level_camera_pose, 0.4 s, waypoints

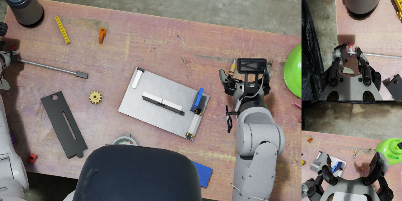R 259 1033 249, -1 55 84, 100 2 0, 121. L -487 1248 368, 0 85 53, 98 10 -15, 28. Camera 1303, 0 99 15, 100 0 0
R565758312499555584600502500121 L378812342500585553598510485028

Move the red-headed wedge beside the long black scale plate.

L377822348498585552599510486027
